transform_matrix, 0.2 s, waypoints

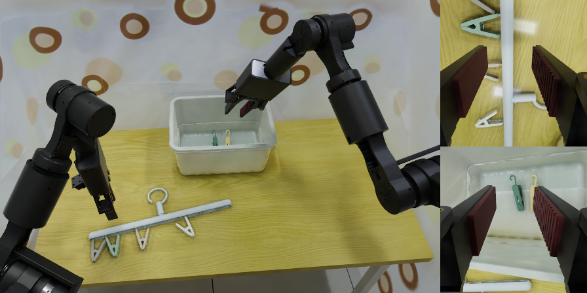R 719 -60 199, 39 28 -88, -4 -95 -32, 35. L 504 267 119, 2 0 -100, 98 17 2, 42. Camera -5 58 914, 64 -7 -76, -11 -99 0
right matrix: 0.920 -0.043 0.389 0.719 -0.163 -0.946 0.282 -0.060 0.356 -0.323 -0.877 0.199; gripper: 0.035
left matrix: -0.175 0.984 0.018 0.504 0.985 0.175 0.002 0.267 -0.001 0.018 -1.000 0.119; gripper: 0.042

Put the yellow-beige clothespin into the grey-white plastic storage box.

done
